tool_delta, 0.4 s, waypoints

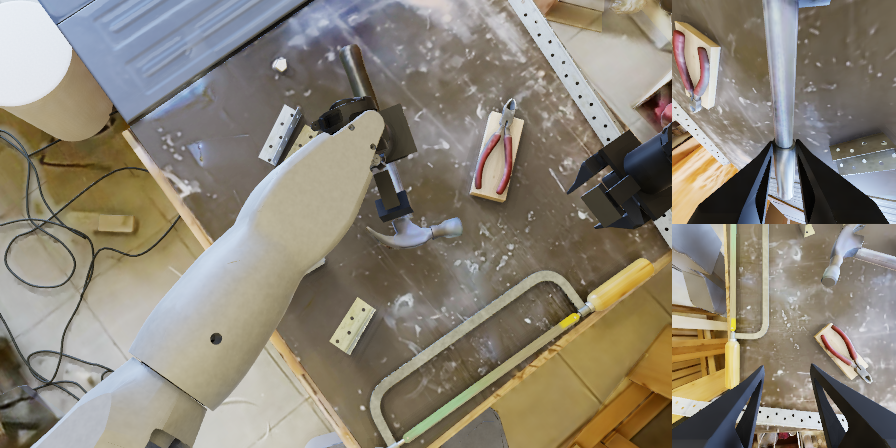R 334 773 165, -35 90 -25, -56 1 83, 54. L 68 836 266, 22 95 24, -92 28 -28, 28. Camera 914, 0 98 18, 100 0 0

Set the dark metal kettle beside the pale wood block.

R499499502501500501501 L526462535505507526472
